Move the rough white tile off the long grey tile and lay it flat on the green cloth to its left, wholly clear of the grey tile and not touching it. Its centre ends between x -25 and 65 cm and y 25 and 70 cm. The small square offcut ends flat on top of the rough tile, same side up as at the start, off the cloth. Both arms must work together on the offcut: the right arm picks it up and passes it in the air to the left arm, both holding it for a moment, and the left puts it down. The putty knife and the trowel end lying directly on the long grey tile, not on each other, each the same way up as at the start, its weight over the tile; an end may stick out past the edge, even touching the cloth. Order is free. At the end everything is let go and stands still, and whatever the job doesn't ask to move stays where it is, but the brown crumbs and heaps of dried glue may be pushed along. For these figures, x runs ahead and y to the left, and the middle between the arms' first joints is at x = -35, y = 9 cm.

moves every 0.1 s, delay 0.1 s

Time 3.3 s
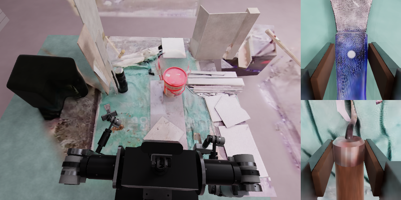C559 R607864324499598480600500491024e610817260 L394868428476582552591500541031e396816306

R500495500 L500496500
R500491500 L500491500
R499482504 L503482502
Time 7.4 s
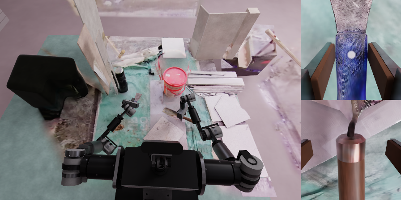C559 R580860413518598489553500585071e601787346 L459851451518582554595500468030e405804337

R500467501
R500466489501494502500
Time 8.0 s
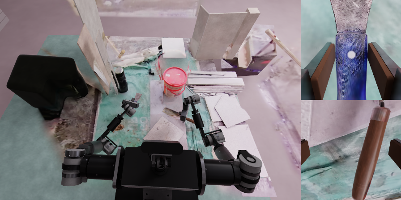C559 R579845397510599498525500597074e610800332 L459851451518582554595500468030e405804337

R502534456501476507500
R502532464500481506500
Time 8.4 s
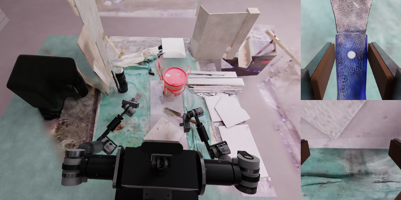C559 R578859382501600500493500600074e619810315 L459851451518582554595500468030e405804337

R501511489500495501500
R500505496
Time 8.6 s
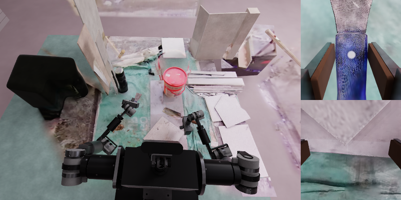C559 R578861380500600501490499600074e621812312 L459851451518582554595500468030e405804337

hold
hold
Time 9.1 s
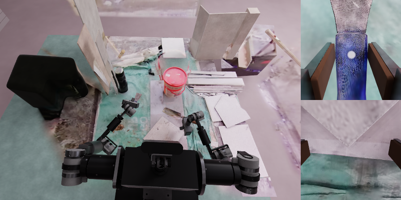C559 R578863379499600501489499599074e621812311 L459851451518582554595500468030e405804337

R498514498
R498516499
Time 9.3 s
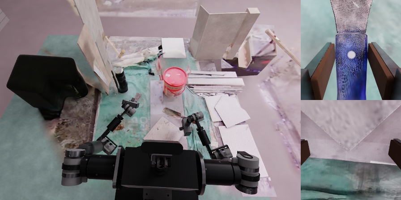C559 R578866379500600501489499599074e621813310 L459851451518582554595500468030e405804337

R493510499
R488503498
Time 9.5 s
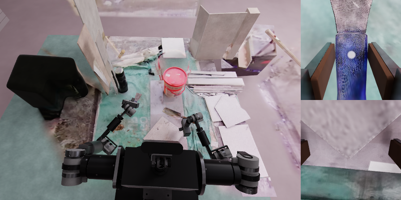C559 R576869379500600501489499599074e620813310 L459851451518582554595500468030e405804337

R482501499
R478500500500499500500
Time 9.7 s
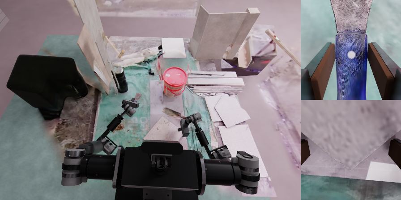C559 R574869378500600500489499599074e618813310 L459851451518582554595500468030e405804337

R467499501500498500500
R458500501500497500500
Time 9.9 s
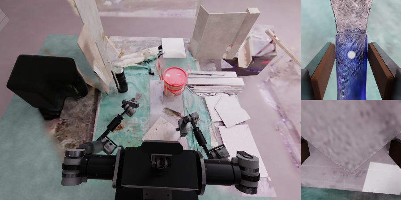C559 R566869379500600501487500599075e613812312 L459851451518582554595500468030e405804337

R455499500500497501500
R455499501500498501500
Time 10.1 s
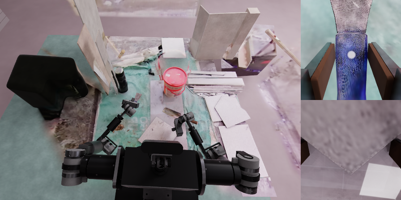C559 R559869379500600500486500599075e608811313 L459851451518582554595500468030e405804337

R455499500500498500500
R455499499500497500500
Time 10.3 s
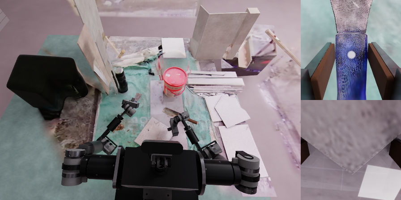C559 R547869380500600500484499599075e599808316 L459851451518582554595500468030e405804337

R454499499500497500500
R455499499500497500500e473483515
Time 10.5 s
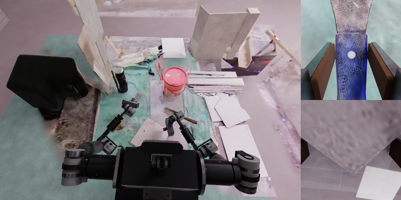C559 R540869380500600500482500598075e594806318 L459851451518582554595500468030e405804337

R455498498e474482515
R456498498500498500500
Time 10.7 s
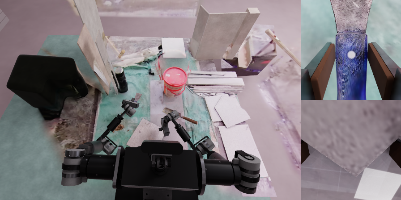C559 R527869380500600500480500598075e587801321 L459851451518582554595500468030e405804337

R457498497500497500500
R460498497500497500500
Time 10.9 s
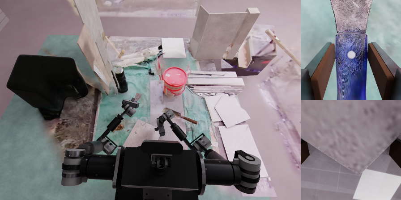C559 R520869380500600500478500598075e582798323 L459851451518582554595500468030e405804337

R471499498
R483499499e491488509
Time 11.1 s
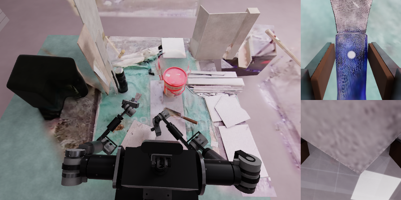C559 R512869380500600500476500597075e576794325 L459851451518582554595500468030e405804337

R493499500e499494508
hold
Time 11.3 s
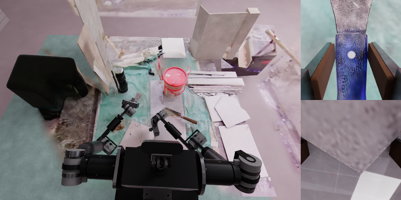C559 R509869380499600500476500597075e574792326 L459851451518582554595500468030e405804337

hold
hold
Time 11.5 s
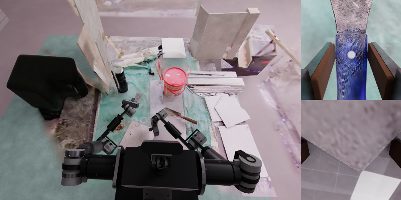C559 R509869380500600500476500597075e574791327 L459851451518582554595500468030e405804337

R503494501 L506500496500503500490
R507489502 L512500493500507500490
R520481502 L524502485500515500490
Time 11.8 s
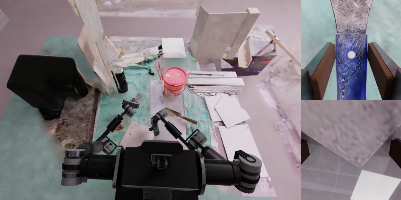C559 R511866380500600500476500597075e576792327 L462851449521582553593500463030e404804337

R532474502500501500500 L534503477500521500490
R547479498500504500500e545521503 L543504471500527500490
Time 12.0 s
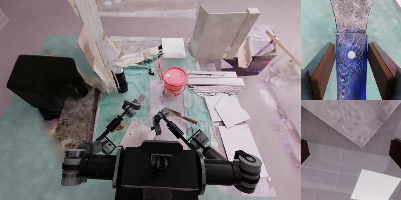C559 R517860380500600500477500597075e583796327 L469851444529582549585500448030e401804337

R559484492500506500500e555525498 L551504467500532500490
R564487491501506500500 L552504466500533500490
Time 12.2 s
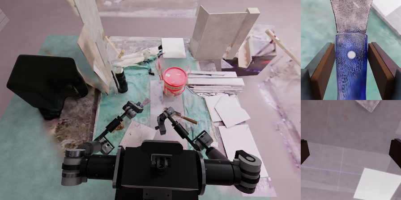C559 R530856378500600500481500598075e593800326 L481852436541582539569500428030e399803339

R563488490501507500500 L551504466500533500490
R563489490500507500500 L551503466500532500490
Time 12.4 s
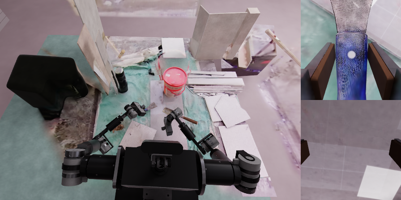C559 R541854375500600501485499599075e601804324 L489853429548582530553500415030e399801342

R563489490500507500500 L551503466500532500490
R565492490500507500500 L552503466500532500490
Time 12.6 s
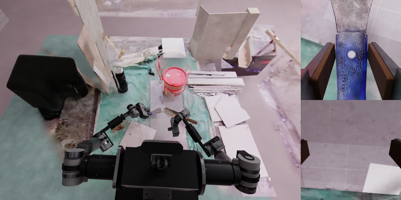C559 R558850372500600501492499600075e614808320 L503855418555582513523500403030e403796348

R565495489500507500500 L552502467500532500490
R565498489500507500500 L544505473500527500490
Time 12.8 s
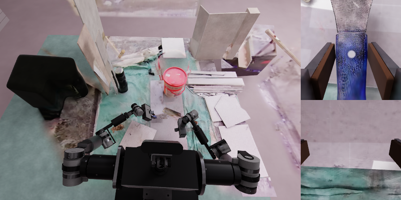C559 R568849370499600500496499600075e622810316 L511855412557582503504500400030e407793352

R565500489500507500500 L536509478500522500490e540484510
R566504489500507499500 L519518488500511500490e528494501
